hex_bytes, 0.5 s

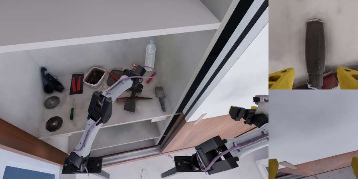R 512 596 306, -2 54 84, 100 4 -1, 94. L 11 835 576, 6 94 35, 96 5 -29, 55. Camera 906, 1 82 57, 100 -1 0

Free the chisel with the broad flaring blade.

8008008008008008000007F581E8F68017FC7FF6A3
